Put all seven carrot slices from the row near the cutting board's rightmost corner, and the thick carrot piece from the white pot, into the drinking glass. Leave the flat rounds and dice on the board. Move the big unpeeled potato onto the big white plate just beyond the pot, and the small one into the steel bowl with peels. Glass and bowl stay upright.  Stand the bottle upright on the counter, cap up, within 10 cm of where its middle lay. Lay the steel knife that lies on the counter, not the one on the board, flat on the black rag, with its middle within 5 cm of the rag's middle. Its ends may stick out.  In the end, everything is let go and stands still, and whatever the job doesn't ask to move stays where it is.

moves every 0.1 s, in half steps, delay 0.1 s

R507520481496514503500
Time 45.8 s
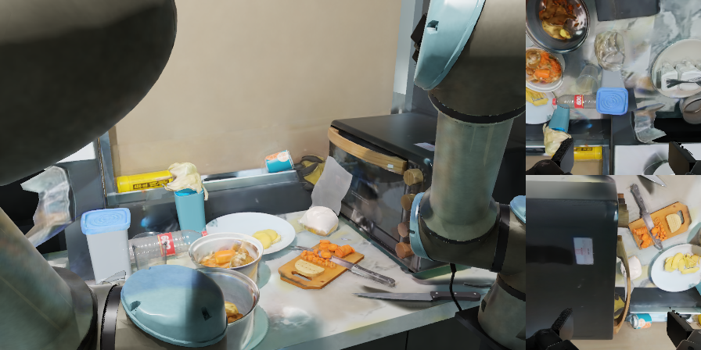C520 R591530511481587545407499463088 L426532447483588544406499466087

R514540463493530505500
R527572432487552508500
R533588419484564511500
R537604410482574513500
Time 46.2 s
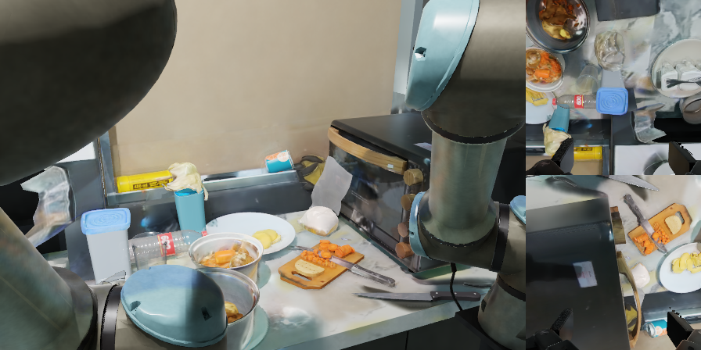C520 R594539503488589544401494484088 L426532447483588544406499466087

R536604413482574513500
R533612421482574513500
R530616428480572514500
R526626441480572514491
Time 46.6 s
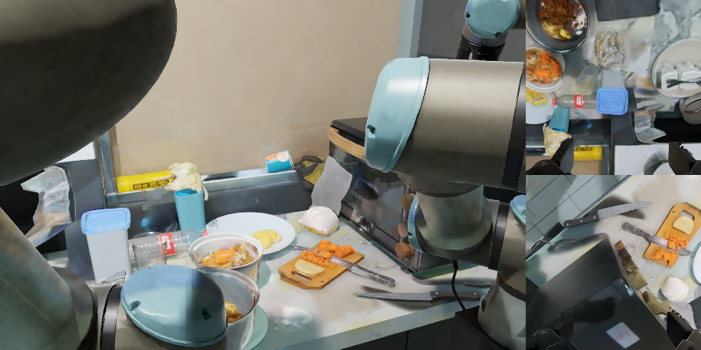C520 R601559488499593536406487532088 L426532447483588544406499466087

R526630449482572511491
R524638463482572511484
R522642472482570511492
R516646487484566513484
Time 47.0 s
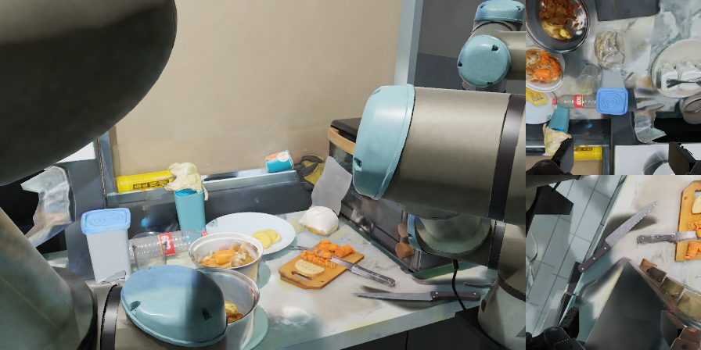C520 R605583479505597523432487572075 L426532447483588544406499466087

R511646496484564511491
R511646502484562511482
R509646505484560511490
R509646507486558511482
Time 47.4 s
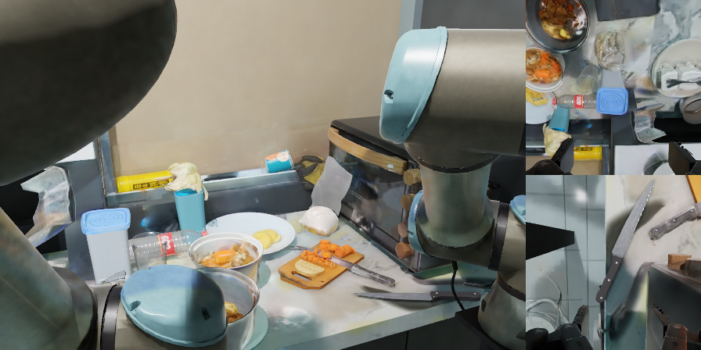C520 R608610478505599510468492594057 L426532447483588544406499466087

R507646507486556511492
R505634503489542508489
R504624501491528506500
R502594500496512503500
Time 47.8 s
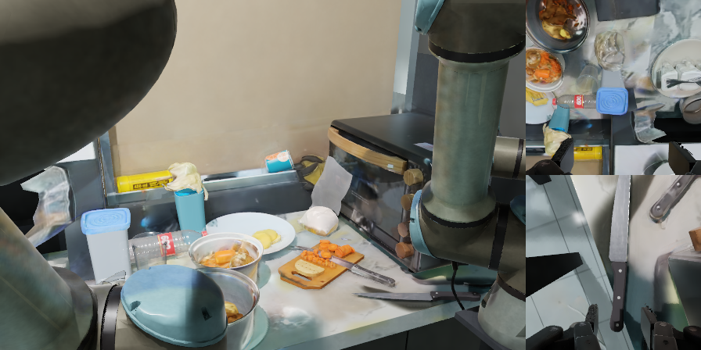C520 R609634479501600502498498600044 L426532447483588544406499466087

R500576498496506501500
R500538498
R500516498
hold
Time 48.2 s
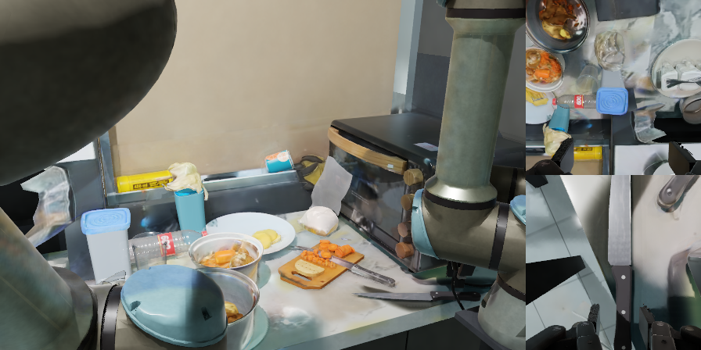C520 R609648479500600500504500600040 L426532447483588544406499466087

hold
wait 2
R490510502504500499500
R480520501506500501500
R474530500506498501500
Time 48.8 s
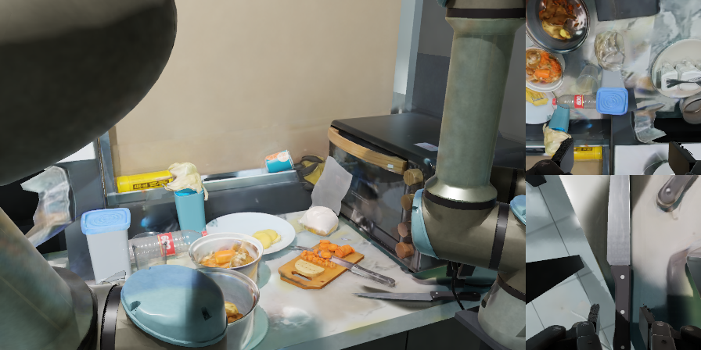C520 R609649480500600501504499600040 L426532447483588544406499466087

R478534502
R486536500
R492538501
R498530500
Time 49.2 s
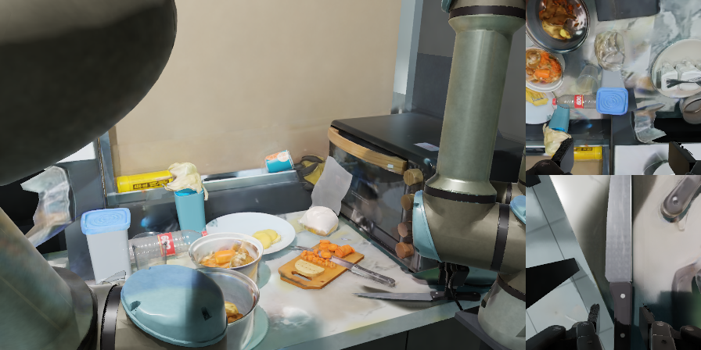C520 R605655480500600503503497600040 L426532447483588544406499466087

R498526500
R500512500
R498506498
R500500500502500500460
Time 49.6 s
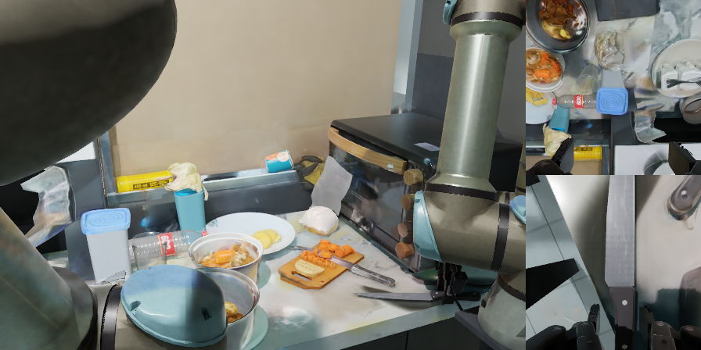C520 R605659480500600503503497600040 L426532447483588544406499466087

R498500498502500500460
R500500498502500500462
R498500500500500500476
R500500500500500500476
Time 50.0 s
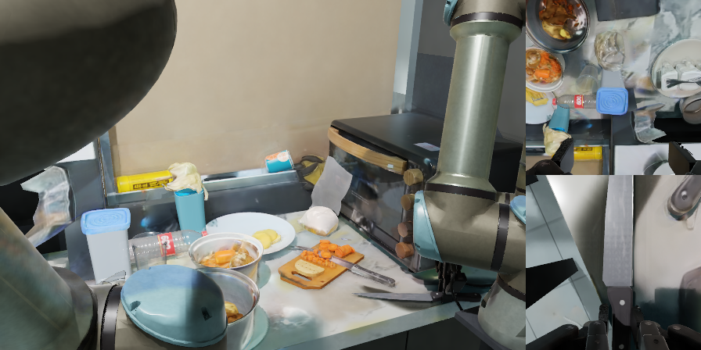C520 R605659480500600504503496600024 L426532447483588544406499466087

R500500502500500500476
hold
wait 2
R500474498
R497448496
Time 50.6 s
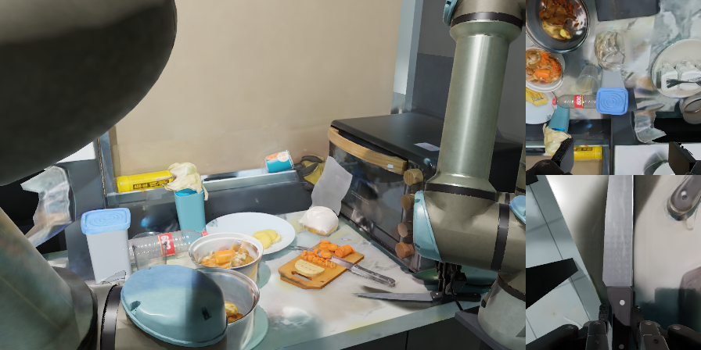C520 R605659480500600503503497600024 L426532447483588544406499466087

R497430496
R495432497
R495434497
R494434499
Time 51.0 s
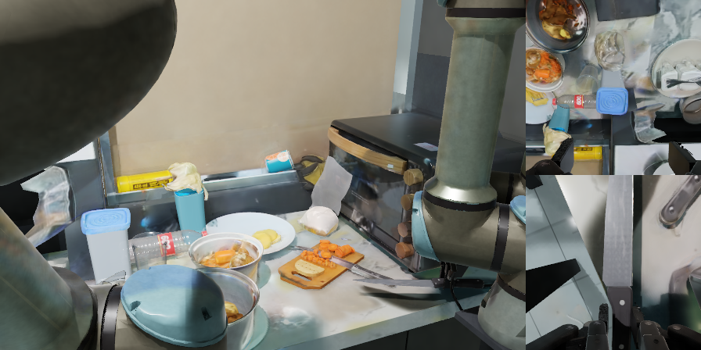C520 R604648479500600503503497600024 L426532447483588544406499466087

R459428487
R425420478
R387436467
R370460464
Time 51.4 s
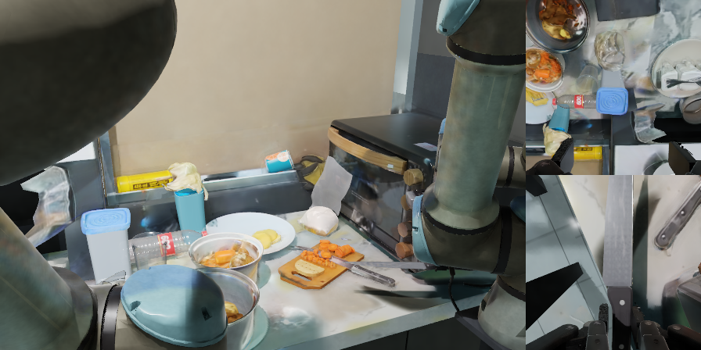C520 R595634476500600504503496600024 L426532447483588544406499466087

R357482458500498500490
R357484458
R357488458500494500490
R356490456500492500490
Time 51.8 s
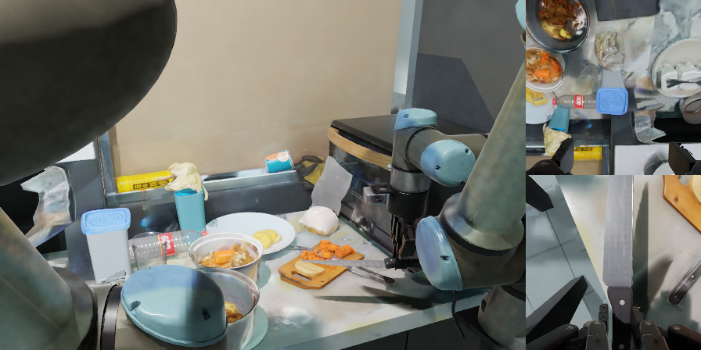C520 R569630468500600504502496600024 L426532447483588544406499466087

R356496454500488500490
R358498453500488500490
R356500454498488500490
R356498454498488500490
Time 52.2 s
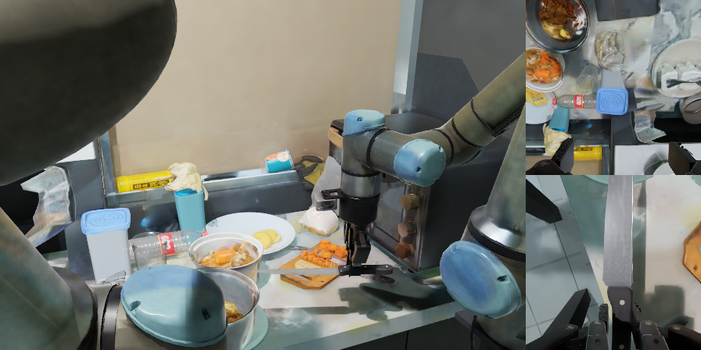C520 R543629459500600503495497600024 L426532447483588544406499466087

R356498454498488500490
R358498453500486500490
R358500451500486500490
R358500451500488498490
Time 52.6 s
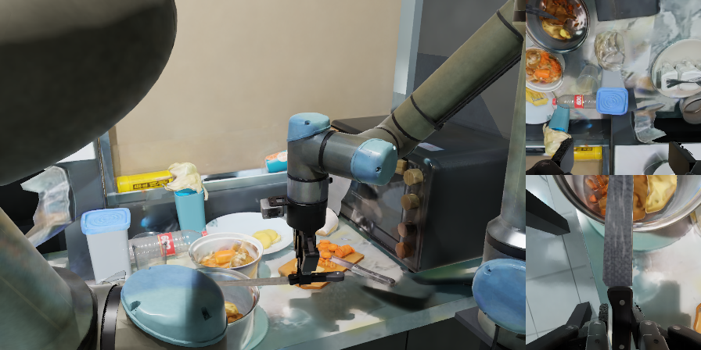C520 R517629451499600502487498599024 L426532447483588544406499466087

R356500452498488498490
R358500453498488498490
R358500451498486500490
R358500451500488500490
